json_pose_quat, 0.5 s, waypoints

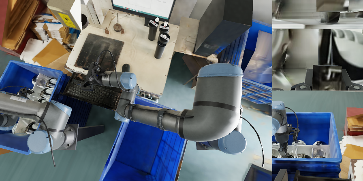R 341 306 241, 20 92 -34, 98 -21 1, 88. L 250 878 -198, 0 0 -100, -21 -98 0, 29. Camera 102 0 868, 24 0 -97, 0 -100 0
{"right": {"position": [0.341, 0.306, 0.241], "rotation": [0.358, -0.637, -0.515, -0.448], "gripper": 0.088}, "left": {"position": [0.250, 0.878, -0.198], "rotation": [0.001, 0.994, -0.106, -0.001], "gripper": 0.029}}

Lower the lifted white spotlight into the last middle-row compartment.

{"right": {"position": [0.341, 0.307, 0.241], "rotation": [0.355, -0.640, -0.510, -0.452]}, "left": {"position": [0.250, 0.878, -0.204], "rotation": [-0.002, 0.995, -0.101, 0.000], "gripper": 0.053}}
